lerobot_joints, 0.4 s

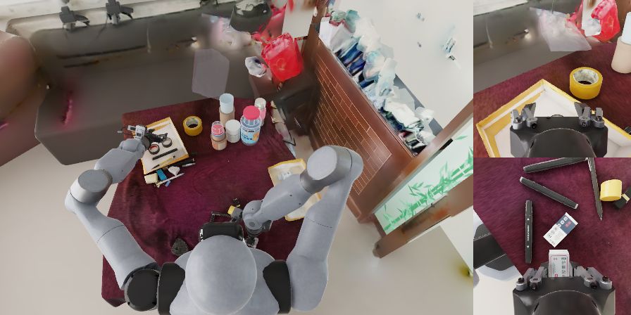R joints 69 73 -117 134 129 -30 16, 238 -106 84, 0 0 -100, 91 -42 0, 34. L joints 142 49 -71 -59 -111 4 5, 801 338 142, 78 -20 -59, -30 -95 -8, 72. Camera -128 -25 1313, 54 -2 -84, -3 -100 0
{"right_j1.pos": 68.6, "right_j2.pos": 73.1, "right_j3.pos": -117.5, "right_j4.pos": 134.4, "right_j5.pos": 129.2, "right_j6.pos": -29.7, "right_j7.pos": 16.0, "right_grip.pos": 37, "left_j1.pos": 141.9, "left_j2.pos": 49.3, "left_j3.pos": -71.1, "left_j4.pos": -59.0, "left_j5.pos": -111.3, "left_j6.pos": 3.7, "left_j7.pos": 5.2, "left_grip.pos": 80}

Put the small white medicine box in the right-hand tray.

{"right_j1.pos": 69.8, "right_j2.pos": 70.6, "right_j3.pos": -119.8, "right_j4.pos": 133.3, "right_j5.pos": 126.3, "right_j6.pos": -31.1, "right_j7.pos": 13.3, "right_grip.pos": 24, "left_j1.pos": 141.9, "left_j2.pos": 49.3, "left_j3.pos": -71.0, "left_j4.pos": -59.0, "left_j5.pos": -111.3, "left_j6.pos": 3.8, "left_j7.pos": 5.2, "left_grip.pos": 80}
